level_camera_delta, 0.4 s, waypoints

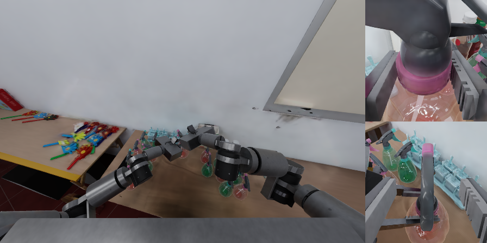R 17 457 420, -45 57 69, 84 -1 55, 41. L -2 556 446, 68 37 63, 68 0 -73, 31. Base. Camera 895, 0 66 75, 100 0 0

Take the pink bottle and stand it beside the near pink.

R500500500500500500499 L427600491477460514469 B500500500
